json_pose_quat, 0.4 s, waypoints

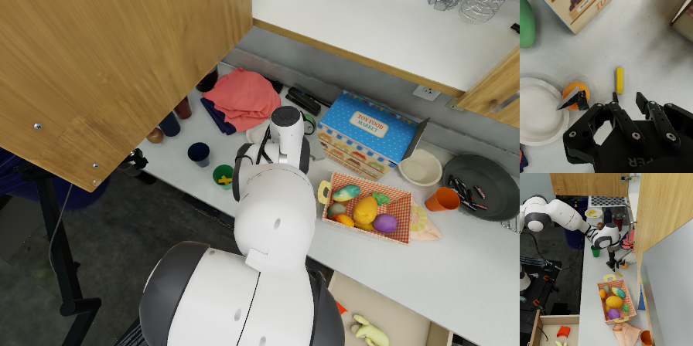R 636 197 243, 14 -11 -98, -61 -80 0, 38. Camera 279 62 1053, 31 24 -92, 61 -79 0
{"arm": {"position": [0.636, 0.197, 0.243], "rotation": [0.029, 0.944, -0.318, 0.084], "gripper": 0.038}}

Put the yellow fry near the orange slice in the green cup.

{"arm": {"position": [0.658, 0.191, 0.216], "rotation": [0.026, 0.948, -0.306, 0.078]}}
